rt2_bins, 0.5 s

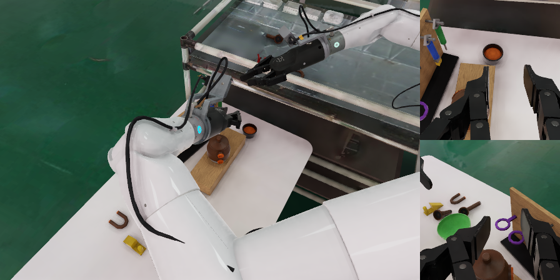R 487 -91 360, 52 80 -30, 81 -58 -13, 29. L 444 43 353, 18 -79 -58, -96 -26 6, 31. Camera 135 486 928, 40 -46 -79, -75 -66 0

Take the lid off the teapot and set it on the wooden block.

0 150 123 89 119 137 106 179 144 128 85 160 137 135 174
